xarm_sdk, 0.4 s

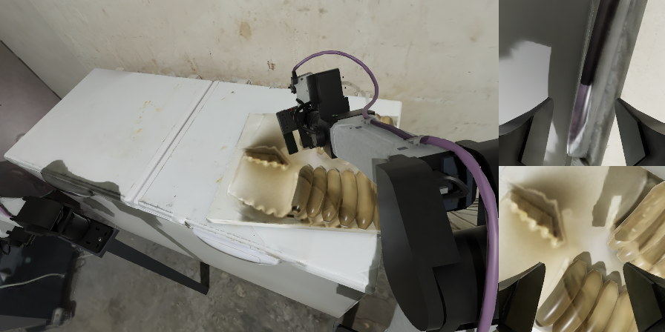R 408 -139 466, 58 49 -65, 64 -77 -1, 86. L 66 756 242, 77 56 -31, 25 18 95, 68. Camera -10 -260 980, 46 36 -81, 38 -91 -19
right.set_servo_cartesian([408.5, -138.8, 466.4, -179.4, -49.5, 39.6])
right.set_gripper_position(839)
left.set_servo_cartesian([66.0, 755.7, 242.0, 107.8, 0.4, 125.8])
left.set_gripper_position(663)

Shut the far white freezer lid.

right.set_servo_cartesian([408.5, -138.7, 466.6, -179.4, -49.6, 39.6])
right.set_gripper_position(845)
left.set_servo_cartesian([43.7, 729.8, 293.2, 114.1, 0.8, 125.7])
left.set_gripper_position(850)
